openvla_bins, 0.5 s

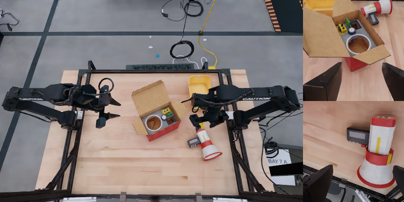R 256 129 882, -10 72 69, 95 -14 28, 74. L -149 40 810, 78 24 58, 2 91 -41, 48. Camera 1032, -2 -41 -91

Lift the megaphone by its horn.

149 152 151 105 129 131 255 128 128 128 128 128 128 154
